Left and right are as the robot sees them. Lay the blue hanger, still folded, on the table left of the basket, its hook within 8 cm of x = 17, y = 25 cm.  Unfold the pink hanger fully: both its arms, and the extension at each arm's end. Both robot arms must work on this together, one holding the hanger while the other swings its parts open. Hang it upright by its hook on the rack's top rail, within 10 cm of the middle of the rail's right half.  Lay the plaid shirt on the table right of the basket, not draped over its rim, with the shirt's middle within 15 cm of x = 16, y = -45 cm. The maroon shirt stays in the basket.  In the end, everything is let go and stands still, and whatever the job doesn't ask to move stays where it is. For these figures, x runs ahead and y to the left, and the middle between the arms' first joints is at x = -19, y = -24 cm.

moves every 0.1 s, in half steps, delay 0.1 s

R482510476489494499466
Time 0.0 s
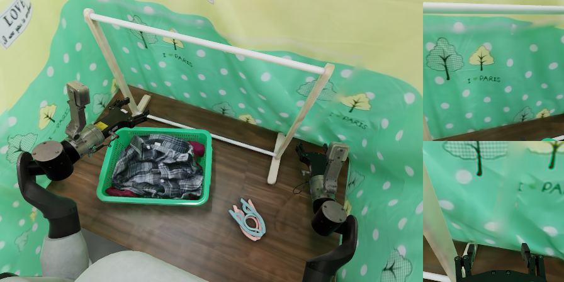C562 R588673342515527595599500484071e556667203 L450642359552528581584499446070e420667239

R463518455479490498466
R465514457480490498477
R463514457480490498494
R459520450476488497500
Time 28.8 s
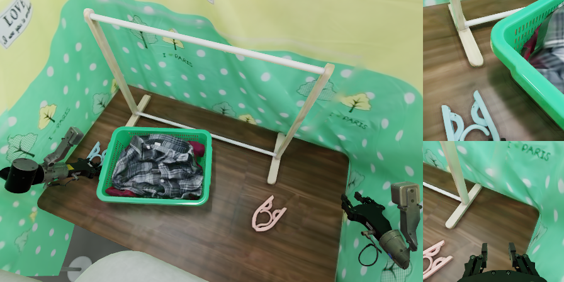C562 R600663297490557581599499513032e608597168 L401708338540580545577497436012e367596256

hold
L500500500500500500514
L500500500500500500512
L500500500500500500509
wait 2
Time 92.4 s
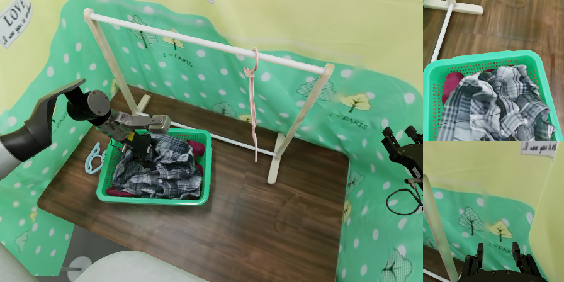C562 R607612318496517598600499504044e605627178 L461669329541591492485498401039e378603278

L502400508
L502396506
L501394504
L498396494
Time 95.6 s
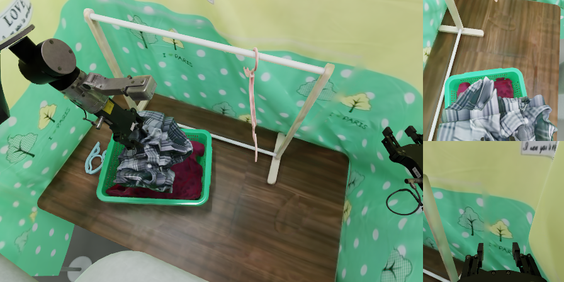C562 R607612318496517598600499504044e605627178 L460635326542590494485500401039e376586275

hold
hold
hold
hold
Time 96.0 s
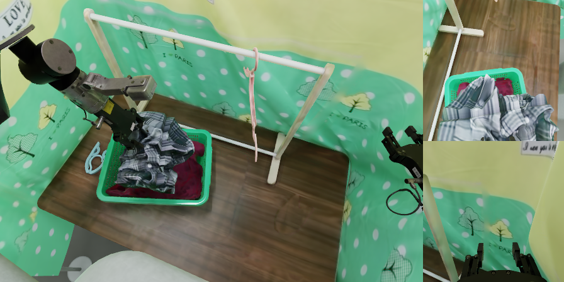C562 R607612318496517598600499504044e605627178 L460635326542590494485500401039e376586275

hold
hold
hold
hold
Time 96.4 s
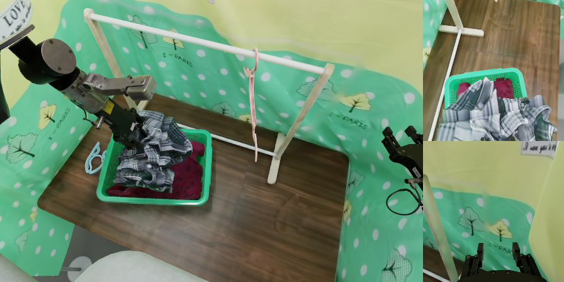C562 R607612318496517598600499504044e605627178 L460635326542590494485500401039e376586275

hold
hold
hold
hold
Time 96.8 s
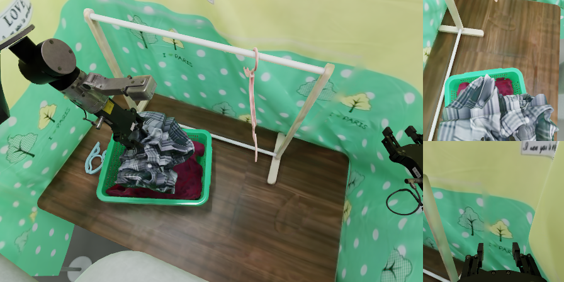C562 R607612318496517598600499504044e605627178 L460635326542590494485500401039e376586275

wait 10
L514500472500504500490
L529500447500508500490
L534498441500508500490
L534496443500508500490
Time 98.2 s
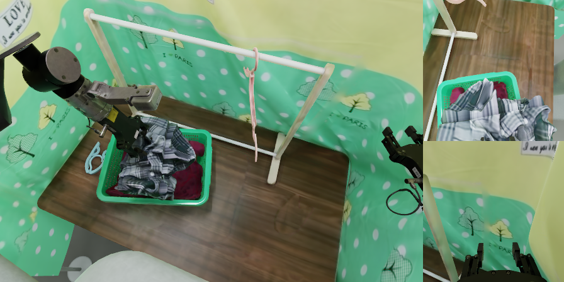C562 R607612318496517598600499504044e605627178 L464635320542591492482500402039e376586275

L535496438500510500490
L532498442502508499490
L534498441502508499490
L535498438500510500490
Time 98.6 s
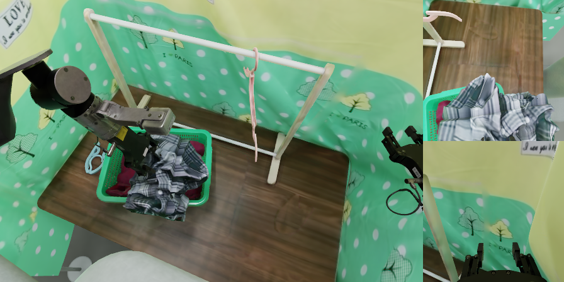C562 R607612318496517598600499504044e605627178 L471635308541590490476500403039e376586275

L532498443501510502490
L538498448503510501490e513476513
L546500445502510499490e519470519
L538502454501508502490
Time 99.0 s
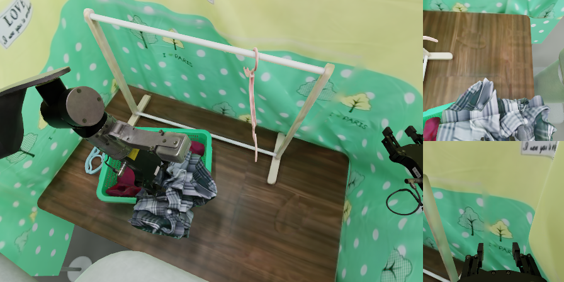C562 R607612318496517598600499505044e605627178 L479634296541590487470500405039e378583277

L542502459
L555500461
L548502466
L552502471
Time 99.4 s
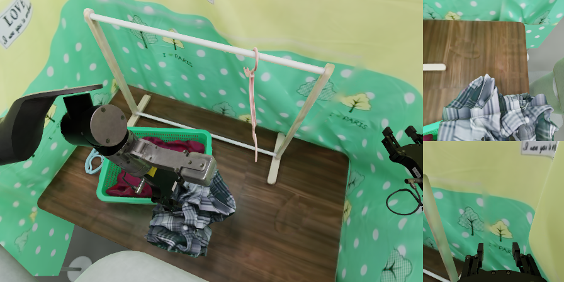C562 R607612318496517598600499505044e605627178 L489634288541590487468500405039e385578284

L561502474
L560502477
L560502479e563464534
L567502479e570458530
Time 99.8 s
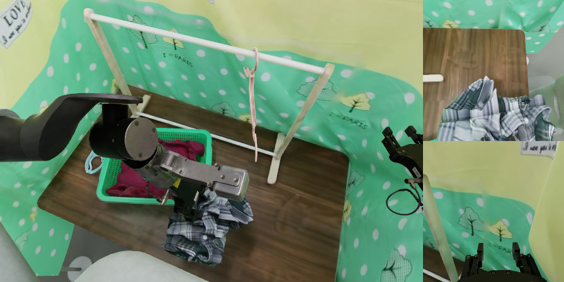C562 R607612318496517598600499505044e605627178 L501634283540590486468500405039e396573292

L560502485
L562500482
L567500479
L562500478e571456507
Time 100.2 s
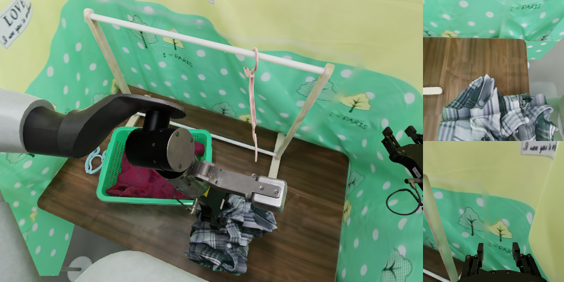C562 R607612318496517598600499505044e605627178 L514634279540591487468500405039e410567298

L564500477e573452498
L565500486
L562500484
L563500482
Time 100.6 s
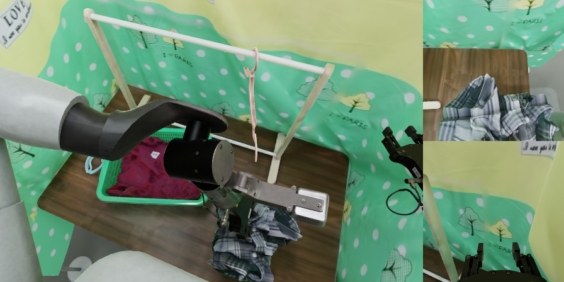C562 R607612318496517598600499505044e605627178 L527634274540591486468500405039e425559299

L569500478e575474491
L564500477e571474486
L564506490
L570510494
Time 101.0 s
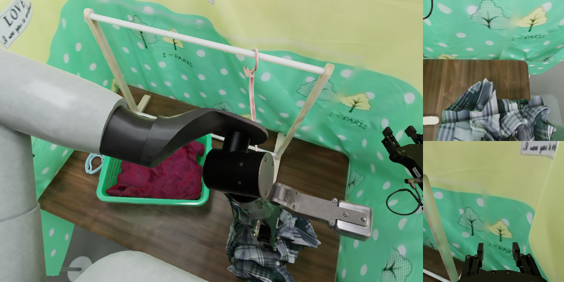C562 R607612318496517598600499505044e605627178 L541634270540591486468500405039e440556297

L551510494
L538524515
L537538536
L527534531
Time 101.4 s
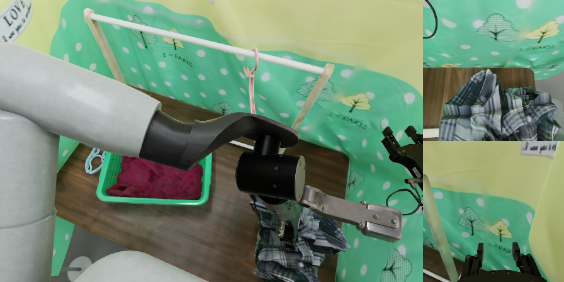C562 R607612318496517598600499505044e605627178 L551638272540591487467501406039e450557297

L521536533498496501490
L520542544
L519546546
L518548543498498501490
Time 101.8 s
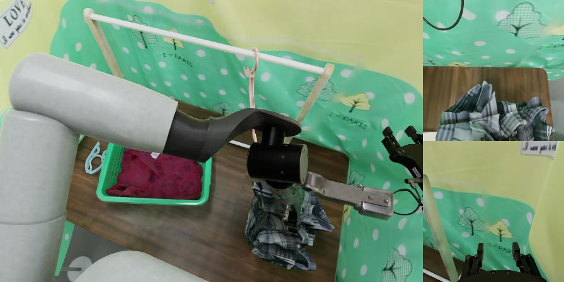C562 R607612318496517598600499505044e605627178 L556645281540591487469501405039e455563299

L518554543
L515548535498496501490
L507556517e509554520
L502564506e505562522
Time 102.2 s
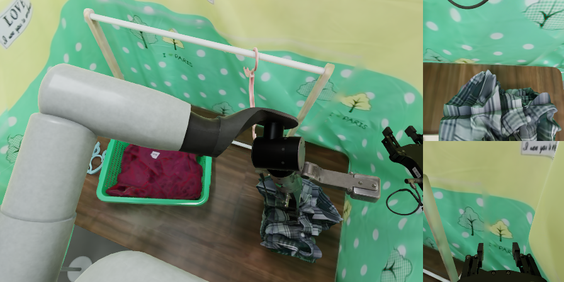C562 R607612318496517598600499505044e605627178 L560655289541591488470501405039e458569301

L499560496
L501532497
L499528498
L502530499e499538511
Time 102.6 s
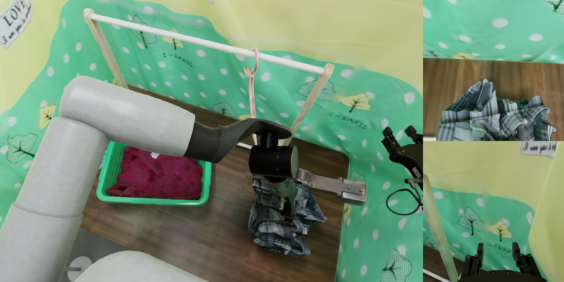C562 R607612318496517598600499505044e605627178 L560664289541591488471500404039e459577304

L498532501e497544511
L501524496
L499514498
L500512500
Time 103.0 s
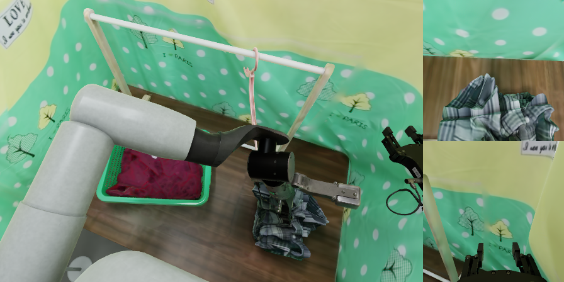C562 R607612318496517598600499505044e605627178 L560669289540591487471500404039e459583305

L501514502
L500516500
L499516498e497528505
L499516498e496532506
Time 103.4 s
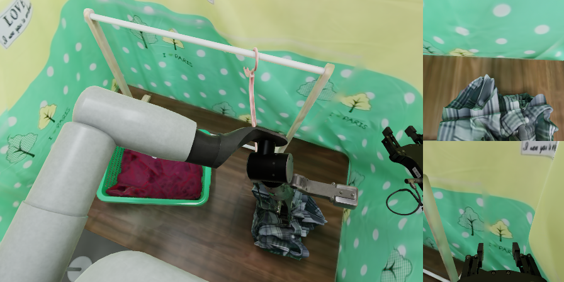C562 R607612318496517598600499505044e605627178 L560672289540591488470500404039e459585306

L501510497
L500506500
L498504501
hold
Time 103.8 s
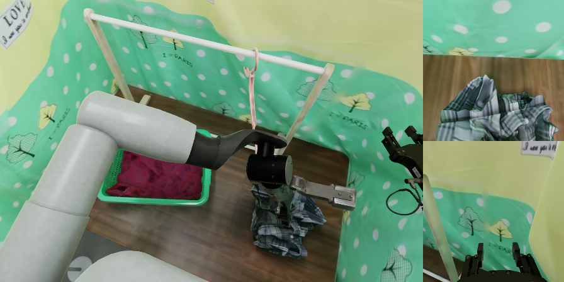C562 R607612318496517598600499505044e605627178 L560673289541591488471500404039e459588306

hold
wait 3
L499500498500500500524
L499500498500500500524
L499500498500500500520
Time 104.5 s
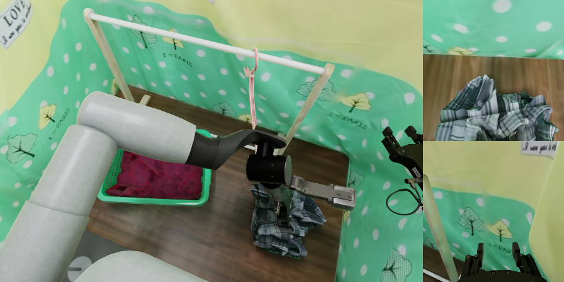C562 R607612318496517598600499505044e605627178 L560674289541591487471500404049e459588306

L500500500500500500505
hold
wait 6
L500474500
L500448500
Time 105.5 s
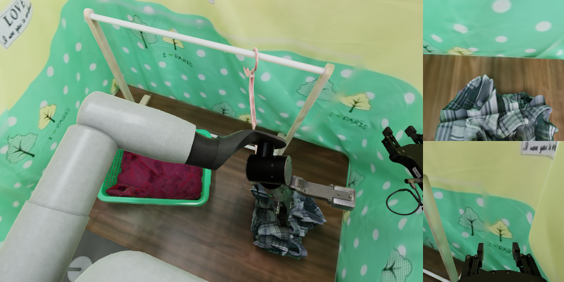C562 R607612318496517598600499505044e605627178 L559673289540591487471500404062e458587306

L491428499
L480424496
L464420493
L452416488
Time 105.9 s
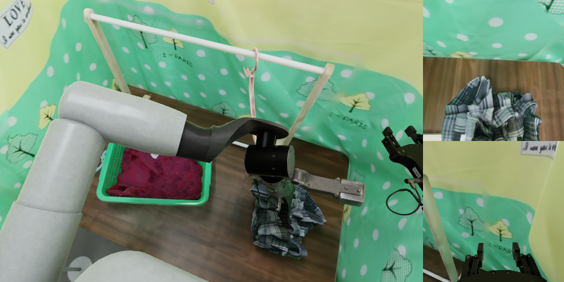C562 R607612318496517598600499505044e605627178 L556660287540591487471499404062e454581306

L469446495
L492480501
hold
hold
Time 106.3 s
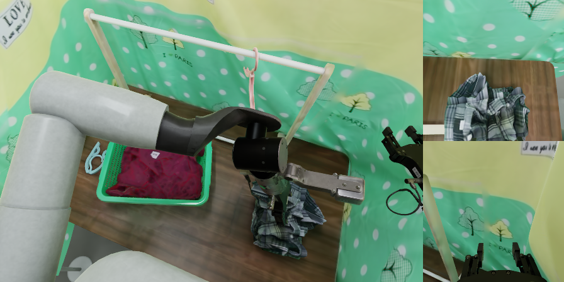C562 R607612318496517598600499505044e605627178 L551651286541590487471500404062e448576306

hold
hold
hold
hold
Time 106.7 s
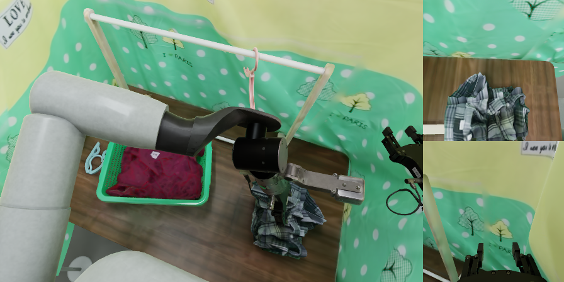C562 R607612318496517598600499505044e605627178 L551651286541591487471500404062e448576306

hold
hold
hold
hold
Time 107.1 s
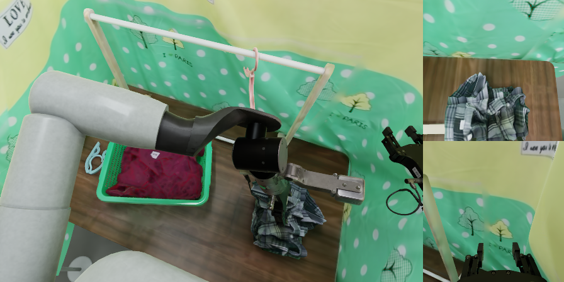C562 R607612318496517598600499505044e605627178 L551651286541591487471500404062e448576306

hold
hold
hold
hold
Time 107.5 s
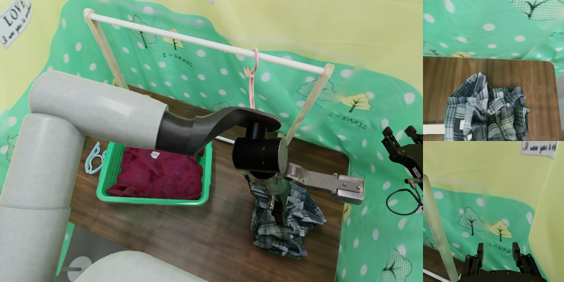C562 R607612318496517598600499505044e605627178 L551651286541591487471500404062e448576306

done
